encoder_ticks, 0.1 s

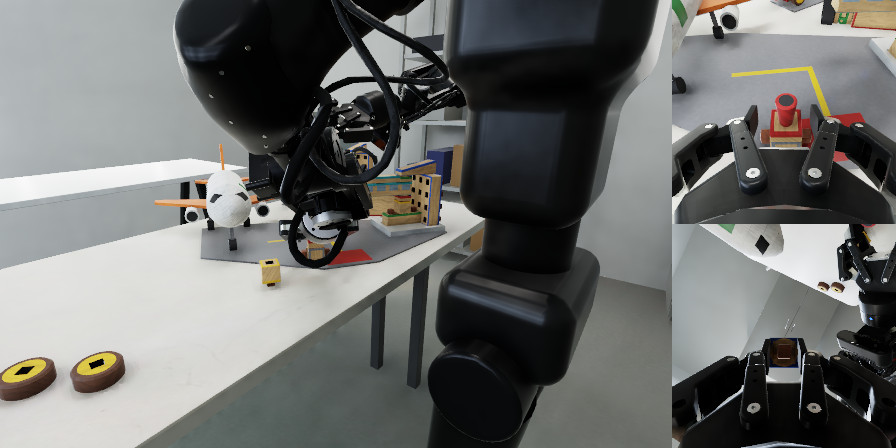R joints 56 -30 13 91 37 12 -14, 367 49 255, 22 94 -25, -89 9 -45, 31. L joints -29 29 -5 -90 121 11 24, 352 80 56, 67 -55 -49, -64 -77 0, 56. Camera -131 587 296, 62 -73 -29, -77 -64 0
2690,1710,2201,3079,2469,2181,1883,31,1714,2380,1996,1025,3428,2178,2319,56

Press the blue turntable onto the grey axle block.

2690,1710,2201,3079,2469,2181,1883,0,1724,2360,1984,1053,3432,2178,2306,54
